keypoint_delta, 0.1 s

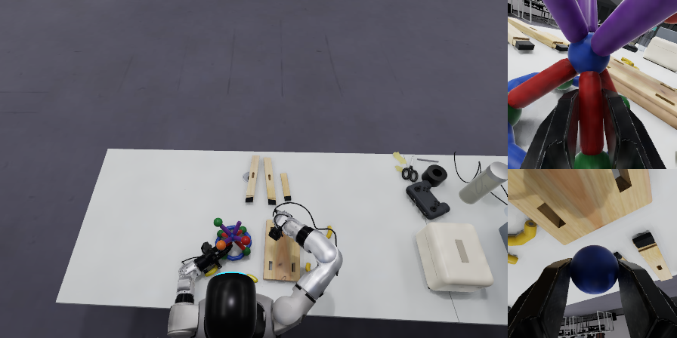R 118 1074 454, 14 92 37, -82 -10 57, 33. L -93 1132 382, 82 0 58, 55 -33 -77, 17. Camera 1184, 0 84 54, 100 0 0

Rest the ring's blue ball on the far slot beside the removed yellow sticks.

R525521493479496514534504477 L500500500491506512509494486
